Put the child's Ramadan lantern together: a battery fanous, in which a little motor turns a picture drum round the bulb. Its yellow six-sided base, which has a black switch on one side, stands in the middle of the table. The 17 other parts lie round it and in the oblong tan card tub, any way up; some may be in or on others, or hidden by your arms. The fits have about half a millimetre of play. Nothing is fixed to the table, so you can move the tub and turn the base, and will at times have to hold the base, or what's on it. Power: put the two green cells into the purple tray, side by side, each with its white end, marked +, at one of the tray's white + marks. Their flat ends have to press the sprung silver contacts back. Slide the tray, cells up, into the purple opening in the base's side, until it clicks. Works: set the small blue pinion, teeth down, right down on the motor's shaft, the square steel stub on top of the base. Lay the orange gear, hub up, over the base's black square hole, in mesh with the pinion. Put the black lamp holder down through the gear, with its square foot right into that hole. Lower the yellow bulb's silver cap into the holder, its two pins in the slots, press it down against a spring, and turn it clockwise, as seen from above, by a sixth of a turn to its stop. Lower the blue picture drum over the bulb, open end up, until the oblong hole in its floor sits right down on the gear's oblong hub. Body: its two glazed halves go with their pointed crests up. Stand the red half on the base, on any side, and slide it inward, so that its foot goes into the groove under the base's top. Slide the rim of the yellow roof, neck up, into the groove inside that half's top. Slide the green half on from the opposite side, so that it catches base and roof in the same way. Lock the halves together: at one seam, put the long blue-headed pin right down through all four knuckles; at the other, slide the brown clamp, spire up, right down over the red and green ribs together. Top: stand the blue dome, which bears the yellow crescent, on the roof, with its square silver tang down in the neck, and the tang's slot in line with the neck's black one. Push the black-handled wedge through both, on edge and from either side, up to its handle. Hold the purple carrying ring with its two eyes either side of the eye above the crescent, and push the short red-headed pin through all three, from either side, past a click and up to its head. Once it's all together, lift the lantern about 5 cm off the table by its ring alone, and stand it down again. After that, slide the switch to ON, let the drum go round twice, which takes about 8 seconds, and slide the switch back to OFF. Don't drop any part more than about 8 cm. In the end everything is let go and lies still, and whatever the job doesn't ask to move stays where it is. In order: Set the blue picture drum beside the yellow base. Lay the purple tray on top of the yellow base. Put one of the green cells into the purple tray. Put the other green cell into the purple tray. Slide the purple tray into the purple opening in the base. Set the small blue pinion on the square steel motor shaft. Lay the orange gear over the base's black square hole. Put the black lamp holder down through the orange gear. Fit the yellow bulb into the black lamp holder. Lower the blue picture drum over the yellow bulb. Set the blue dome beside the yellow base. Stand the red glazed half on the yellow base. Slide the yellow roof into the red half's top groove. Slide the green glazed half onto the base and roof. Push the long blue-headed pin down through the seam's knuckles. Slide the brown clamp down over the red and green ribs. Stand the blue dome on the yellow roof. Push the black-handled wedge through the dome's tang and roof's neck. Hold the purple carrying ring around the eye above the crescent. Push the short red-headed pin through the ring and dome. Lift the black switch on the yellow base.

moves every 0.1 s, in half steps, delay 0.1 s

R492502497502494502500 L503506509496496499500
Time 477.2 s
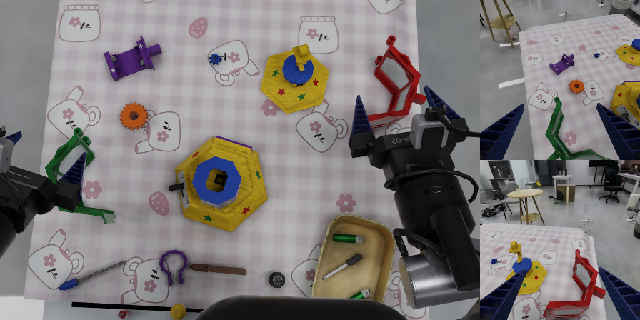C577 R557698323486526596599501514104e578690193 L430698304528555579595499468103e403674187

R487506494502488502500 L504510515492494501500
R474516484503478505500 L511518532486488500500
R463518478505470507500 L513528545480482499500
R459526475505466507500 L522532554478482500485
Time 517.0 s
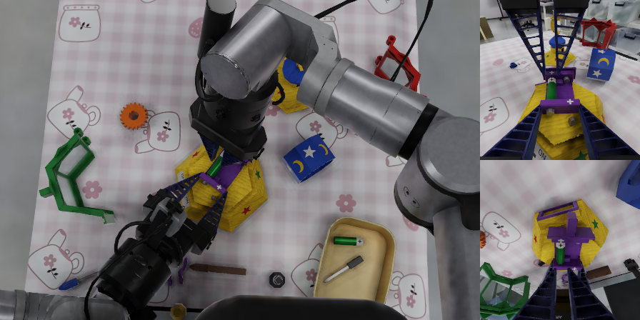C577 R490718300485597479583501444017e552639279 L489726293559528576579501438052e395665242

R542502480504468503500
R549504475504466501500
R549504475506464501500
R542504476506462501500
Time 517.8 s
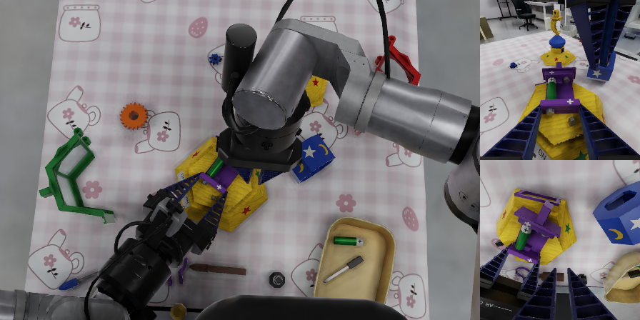C577 R506718291491598481600508494017e566637278 L489726293559528576579501438052e395665242

R533502483504462501500
R535504483504464501500e525508494
R533504483506464501500e528510492
R531502483506462503500
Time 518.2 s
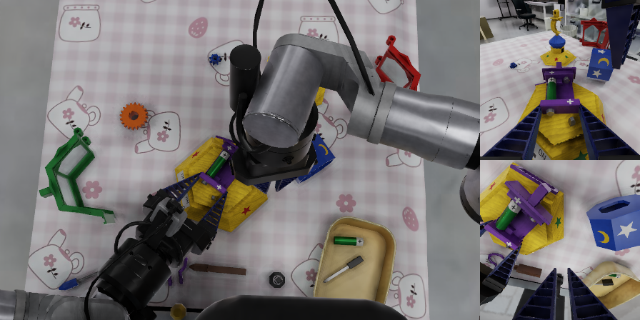C577 R512718288496598482597508523017e571637277 L489726293559528576579501438052e395665242

R531500483506462503500
R533502483506464501505
R535502481506462501505
R533502481504462503500
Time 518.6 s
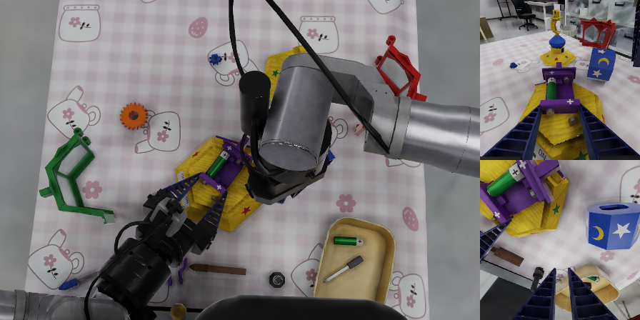C577 R518718284498599486587509549020e576637276 L489726293559528576579501438052e395665242

R533502483504462503500
R533504483506462501500
R533504481506462501500
R531502481506462503500
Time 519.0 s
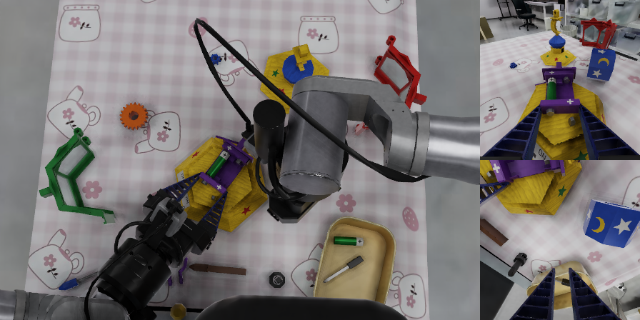C577 R524718281500599489571508570021e581635275 L489726293559528576579501438052e395665242

R531502483506464503500
R533506481506464501500
R536510479504462501500
R540522476504462503500e538514476
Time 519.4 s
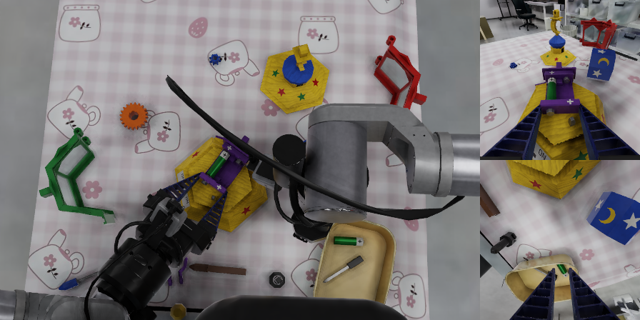C577 R532718277501600494545505589021e589634271 L489726293559528576579501438052e395665242

R540532478504466503500e541520472
R526524480502480500500
R519520485502486500500
R520520487502484502500
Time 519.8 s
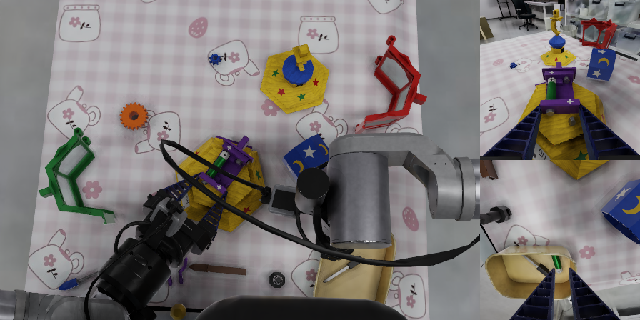C577 R538723274501600497526503597021e595636267 L489726293559528576579501438052e395665242

R522520487500486500500
R516516490502490500500
R513514492502492500500
R511510492500492500500
